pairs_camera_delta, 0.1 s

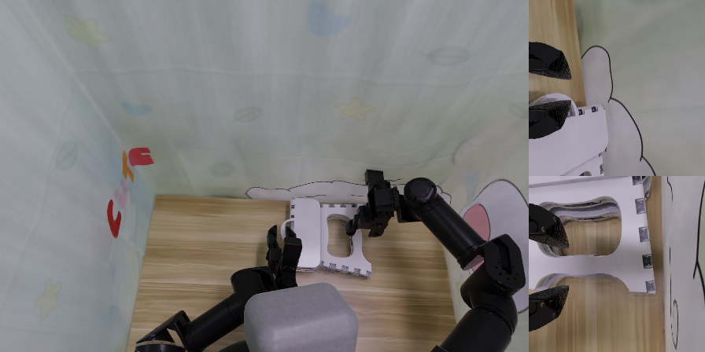R 310 189 1211, -1 49 87, 100 5 -2, 51. L 52 166 1181, 1 -56 83, 98 15 9, 28. Camera 1276, -1 -43 -90

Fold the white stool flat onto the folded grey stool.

R: position x=+0 y=-14 z=-21 rotation rx=+0.3 ry=-0.1 rz=-0.2 grip=+1 | L: position x=-27 y=-11 z=-30 rotation rx=+0.3 ry=+0.0 rz=-0.4 grip=+1
